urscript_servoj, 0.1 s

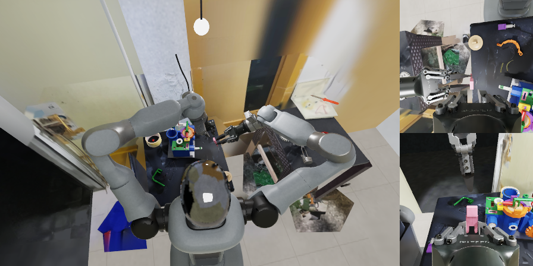R joints -109 -37 60 102 84 4 -60, 397 -106 259, -9 83 -55, 100 7 -6, 23. L joints 103 70 -89 -98 -42 -21 60, 393 -72 330, 9 -31 -95, -8 94 -32, 21. Camera -173 16 1247, 54 -3 -84, -8 -100 -2
servoj([-1.9083, -0.6442, 1.0477, 1.7768, 1.4575, 0.0652, -1.0547]) # right
rq_move(197) # right
servoj([1.7940, 1.2294, -1.5459, -1.7186, -0.7293, -0.3586, 1.0454]) # left
rq_move(201) # left

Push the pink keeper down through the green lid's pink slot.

servoj([-1.9094, -0.6442, 1.0475, 1.7768, 1.4584, 0.0663, -1.0547]) # right
rq_move(236) # right
servoj([1.8138, 1.2552, -1.5366, -1.7321, -0.7105, -0.3189, 1.0117]) # left
rq_move(202) # left
